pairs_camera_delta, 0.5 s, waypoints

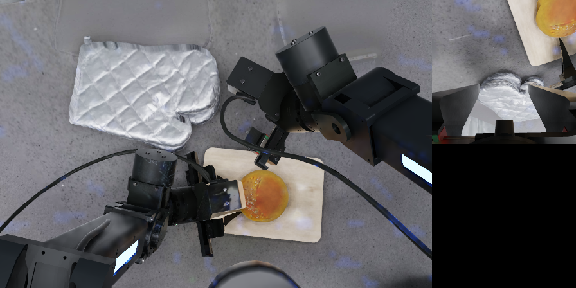R 75 -45 614, -35 -2 94, -50 85 -17, 68. L 30 98 692, 76 0 65, -16 -97 19, 45. Camera 723, 0 -18 -98

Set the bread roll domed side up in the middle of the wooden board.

R: position x=+1 y=-1 z=+1 rotation rx=+0.3 ry=+0.2 rz=+0.0 grip=+1 | L: position x=-16 y=+0 z=-5 rotation rx=+0.4 ry=-0.1 rz=-0.3 grip=-1
